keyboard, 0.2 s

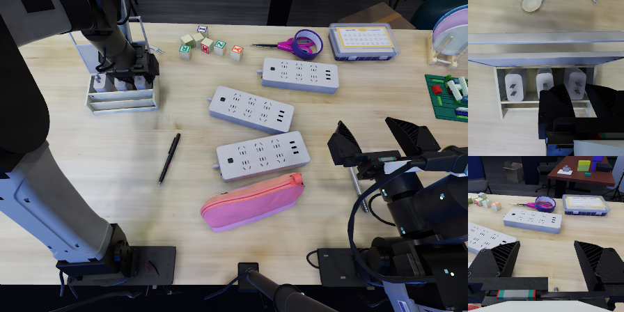R 270 375 240, -8 13 99, 100 -3 9, 97. L -233 471 427, -3 94 33, 100 1 9, 39. Camera 522, 2 91 40, 100 -3 0

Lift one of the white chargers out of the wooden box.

L> x1
